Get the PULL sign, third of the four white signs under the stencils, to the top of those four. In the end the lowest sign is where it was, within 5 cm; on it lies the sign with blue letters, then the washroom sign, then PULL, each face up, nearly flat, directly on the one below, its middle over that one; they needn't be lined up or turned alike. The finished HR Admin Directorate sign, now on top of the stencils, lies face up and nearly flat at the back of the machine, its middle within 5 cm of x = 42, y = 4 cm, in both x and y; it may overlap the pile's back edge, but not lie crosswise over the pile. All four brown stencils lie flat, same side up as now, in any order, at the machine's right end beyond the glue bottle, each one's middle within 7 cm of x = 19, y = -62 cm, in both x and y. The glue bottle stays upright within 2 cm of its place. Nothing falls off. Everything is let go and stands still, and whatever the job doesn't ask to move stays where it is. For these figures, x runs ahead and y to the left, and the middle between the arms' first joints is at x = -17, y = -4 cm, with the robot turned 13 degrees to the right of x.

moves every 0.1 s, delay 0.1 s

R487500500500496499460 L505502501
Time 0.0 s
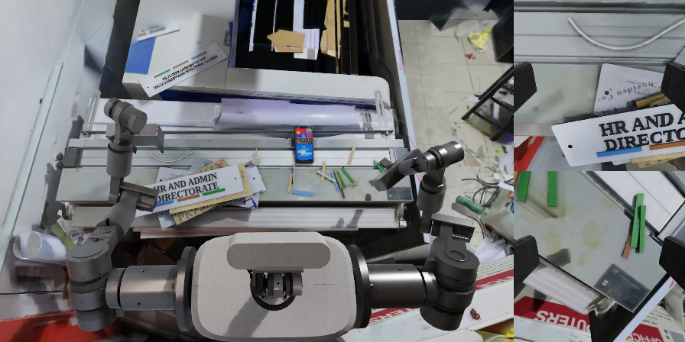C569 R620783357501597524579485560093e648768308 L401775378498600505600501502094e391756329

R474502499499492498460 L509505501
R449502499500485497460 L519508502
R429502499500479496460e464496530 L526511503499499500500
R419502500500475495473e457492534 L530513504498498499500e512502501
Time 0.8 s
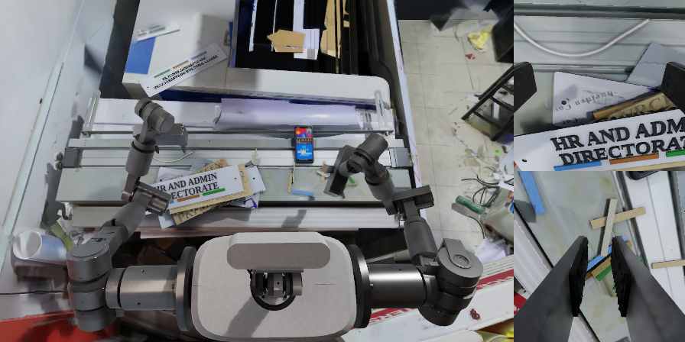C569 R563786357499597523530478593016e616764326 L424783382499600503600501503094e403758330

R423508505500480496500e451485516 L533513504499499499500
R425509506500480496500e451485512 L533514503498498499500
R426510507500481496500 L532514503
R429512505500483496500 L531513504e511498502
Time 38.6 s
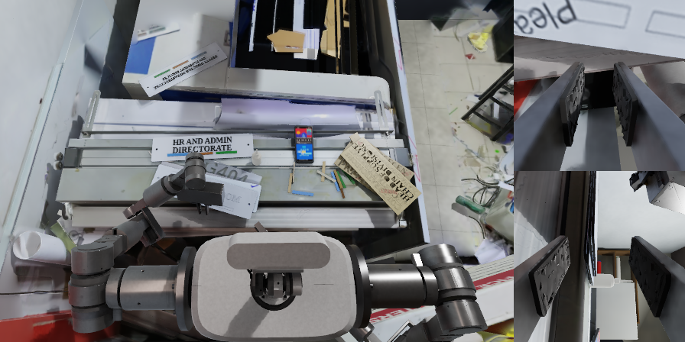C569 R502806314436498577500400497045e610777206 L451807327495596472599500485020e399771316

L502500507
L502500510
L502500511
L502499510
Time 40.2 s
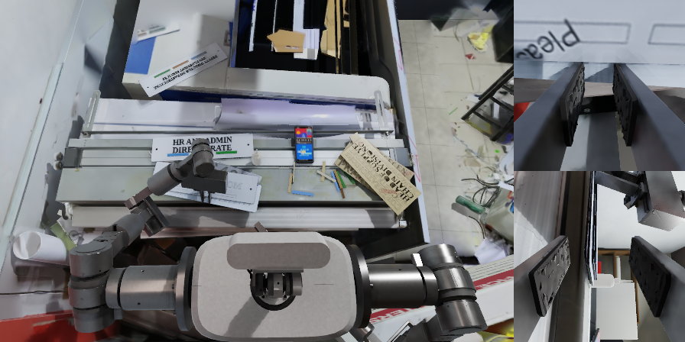C569 R502806314436498577500400497045e610777206 L453807338493596473599503485020e403766323

L512500495e515505496
L515500495e518506495
L514500495
L511500496
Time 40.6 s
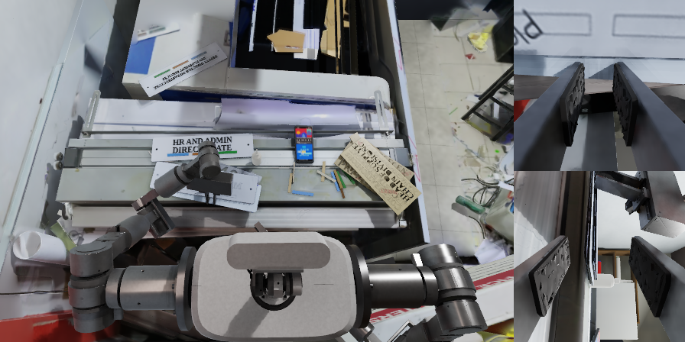C569 R502806314436498577500400497045e610777206 L459807336493596473599503485020e408767322

L506502498
L501504499
L500502499
hold
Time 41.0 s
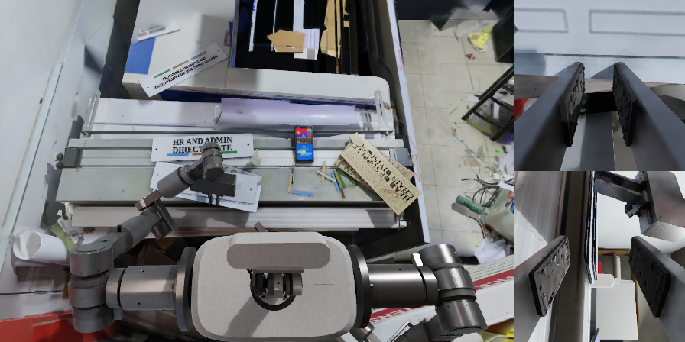C569 R502806314436498577500400497045e610777206 L461808336493596473599503485020e409768321

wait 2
L500500498
L499500497
L499501495
L499501493
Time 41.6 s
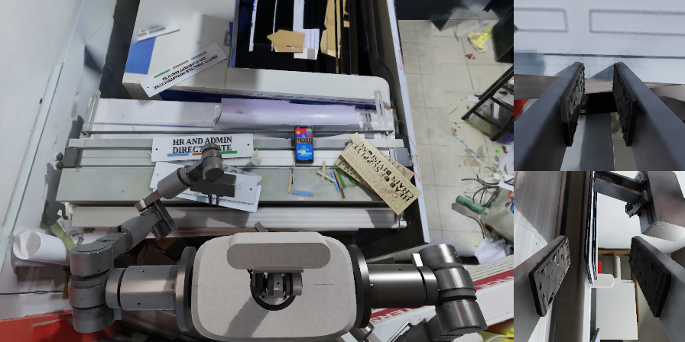C569 R502806314436498577500400497045e610777206 L460808335493596474599503486020e409768321

L499500493499501500500
L498501492
L498501492500502500500
L498501492
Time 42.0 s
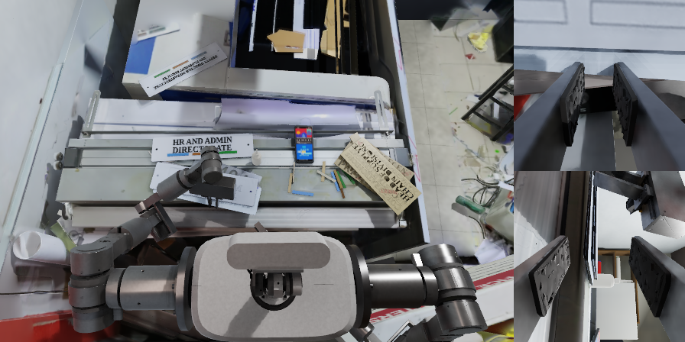C569 R502806314436498577500400497045e610777206 L460808332493596474599503484020e409770319

L498501492e503506492
L499501493500501500500e504506493
L499501494
L499500496
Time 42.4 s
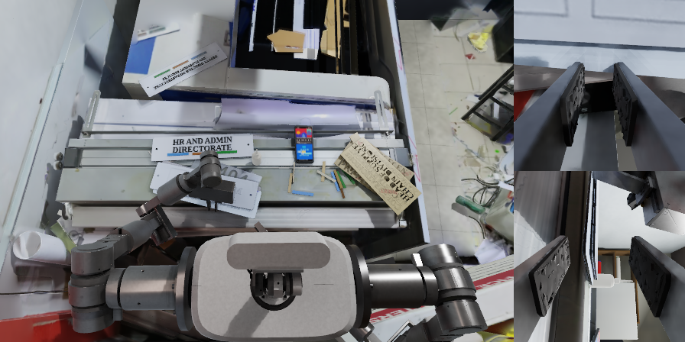C569 R502806314436498577500400497045e610777206 L459808330493596474598503483020e409771317

L500499497499501499500
L500499499499501497500
L500499500
L500500501
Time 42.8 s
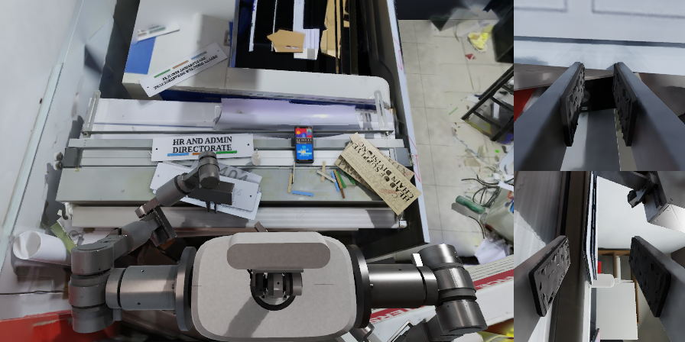C569 R502806314436498577500400497045e610777206 L459808329494596473598501482020e409772316

hold
hold
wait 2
R498501502500500500471 L499500501500500500540
R497502503500501500471 L498500501500500500540
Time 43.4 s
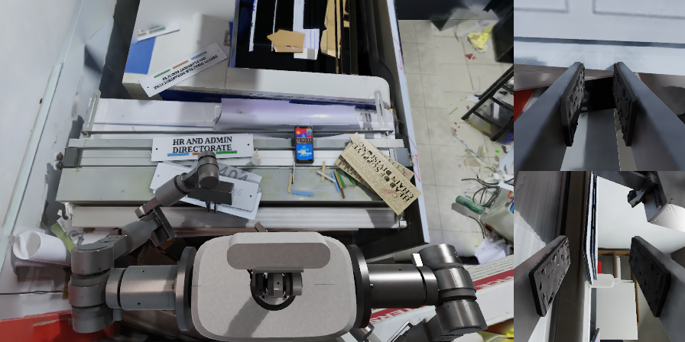C569 R502806314436498577500400497026e609777207 L459808329494596473598501482040e408772316

R495504505500501500490 L496500501500500500540
R492505508 L494500502500500500534
R491506510 L493500502500500500518
R491505511 L494500502
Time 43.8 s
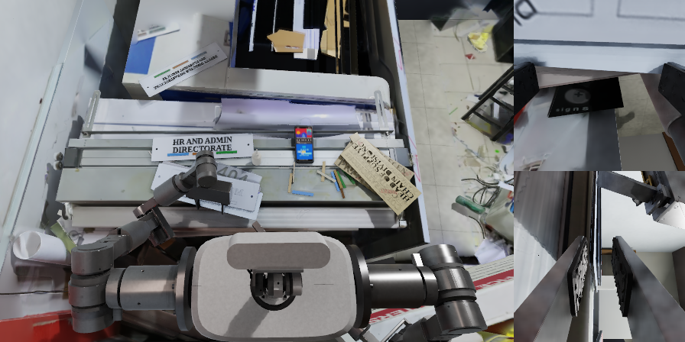C569 R499808317437498577500400498017e606779209 L457808329494596473598500482094e407772316

R491503511 L495500501
R491502511 L496500501
R491500511 L498500501
R492499511
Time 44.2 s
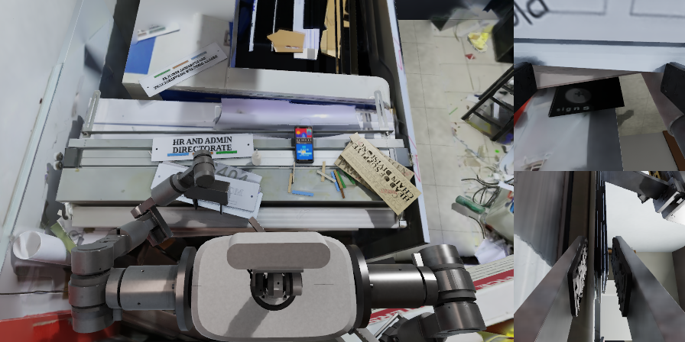C569 R496809322437498577500400497017e603781213 L456808329495596472598500481094e405772316

R494499508
R496499505
R498500502500500499483 Le496498503
R499500501500500499483 Le496498503
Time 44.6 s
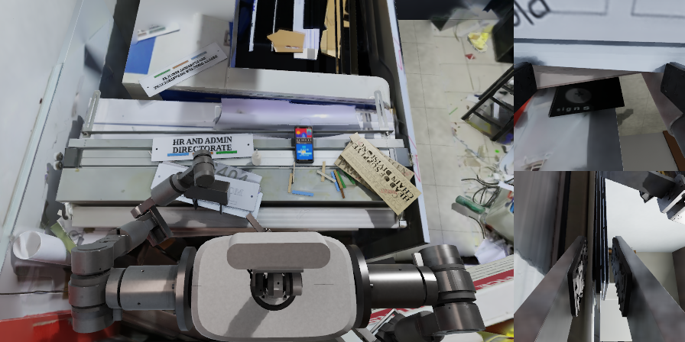C569 R494809324437498577500400497003e601781215 L455808330494596473598500482094e405771316

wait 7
R501500498
R502500497
R505501494 L500500500
R508500490
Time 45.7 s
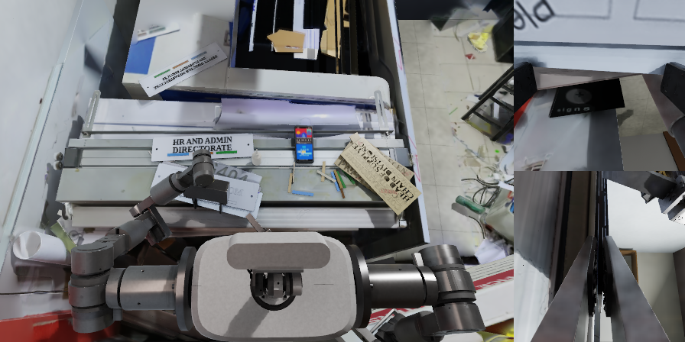C569 R494809324437498577500400497003e603781214 L455808330495596472598500481094e404771317

R511500485500498500497
R514501482500497500497
R516502479500496500497
R516501478500496500498
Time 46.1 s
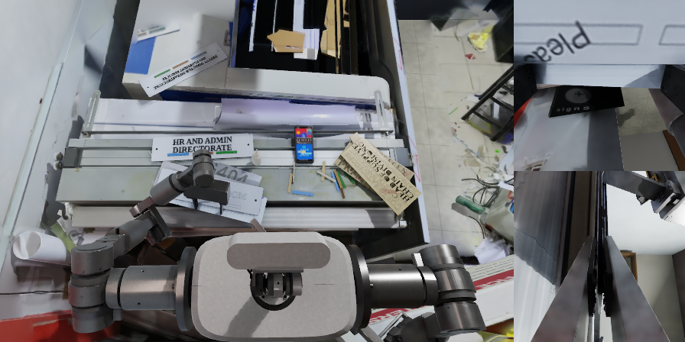C569 R500809317434498575500400497003e610780212 L456808329495596472598500481094e404771317

R517501478500496499497
R517501478500496499497
R516501478500496500498
R517501478500496500498
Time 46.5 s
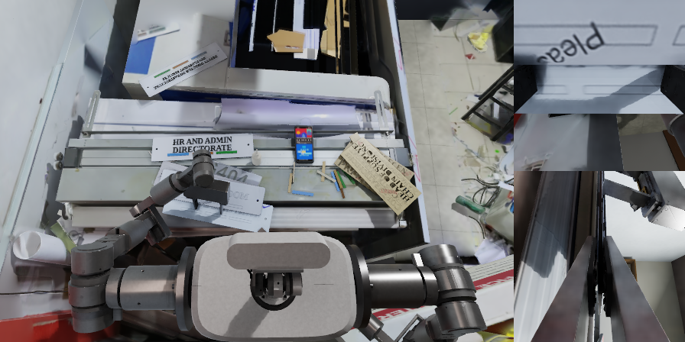C569 R507809307430498571500400498003e622778209 L456808329495596472598500481094e404771317

R517501479500496500497
R517501478500496500497
R517501478500496500497
R517500478500496500497
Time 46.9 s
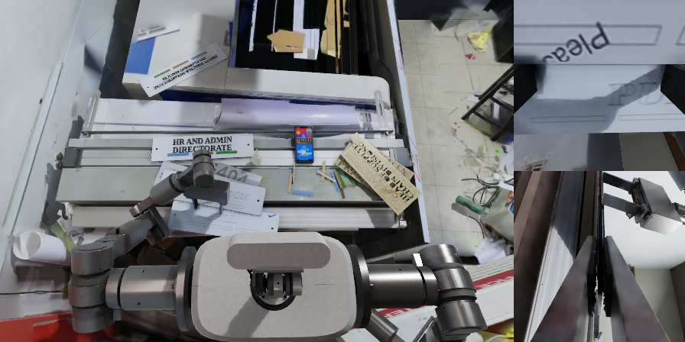C569 R514810298425499566499400497003e633775207 L455808329495596472598500481094e404771317

R516500479499496500497
R515500480499496500497
R511501486
R507500490e506494495
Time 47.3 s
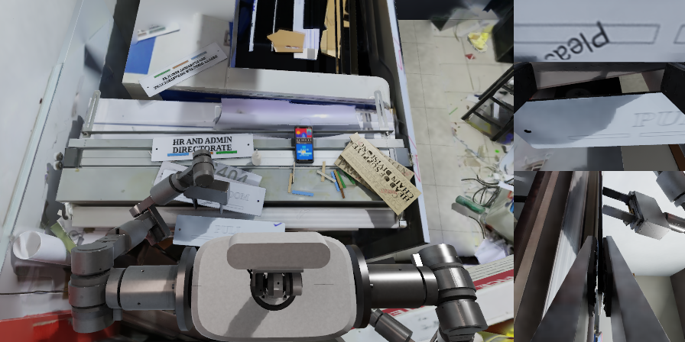C569 R521810291422500562498400497003e641771206 L455808329495596472598500481094e404771317

R503499495
hold
hold
hold
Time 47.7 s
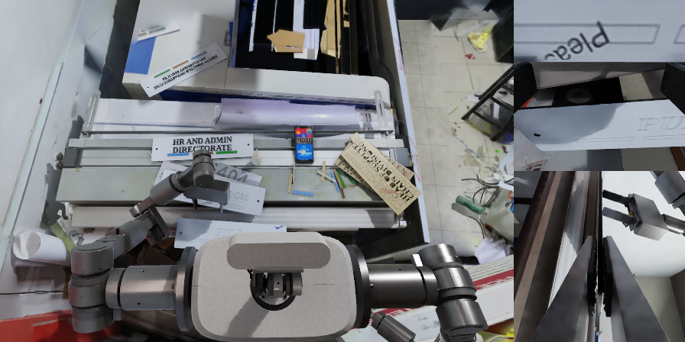C569 R521810289422499562499400497003e643770205 L455808329495596472598500481094e404770318

R500495500 L499495501
R500492500 L498490501
R498487502 L494477508
R496483505 L490466516
R489486515500503500498 L484460524e487469532
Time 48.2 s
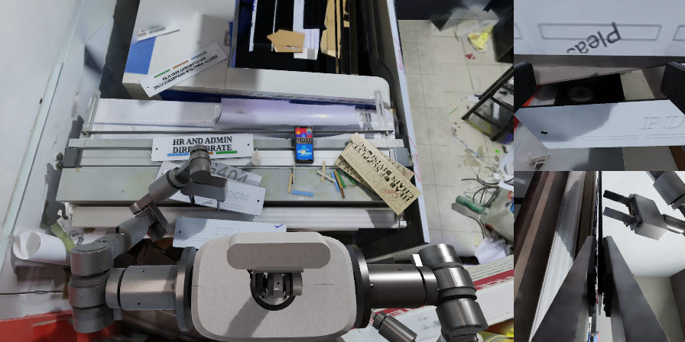C569 R520804290422499562499400497003e641770205 L452799333494596472598501482094e403766322

R482490524500505501498 L479457529e477461537
R477493530500506501497 L471463531502500499500
R474496533500507500497 L466471530503500499500
R472495535500507501497 L461478528504500500500e454466515
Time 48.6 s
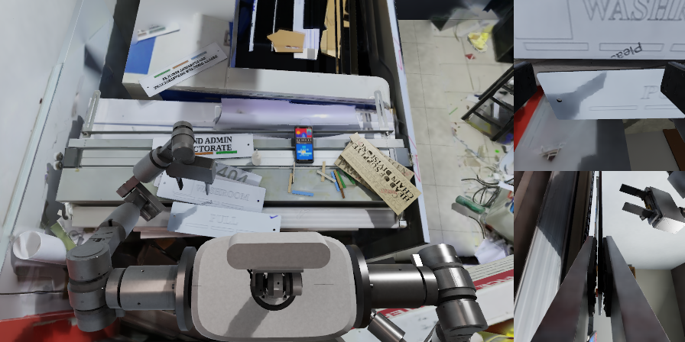C569 R511802302428500569498400498003e630774205 L441783345495597475598500482094e393753333

R472495535500507501497 L458482528505500499500e447465511
R474497533500507501497 L456483529505500499500
R476499531500506501497 L457483528505499500500
R482504523500503501497 L459484527504499500500e461473499
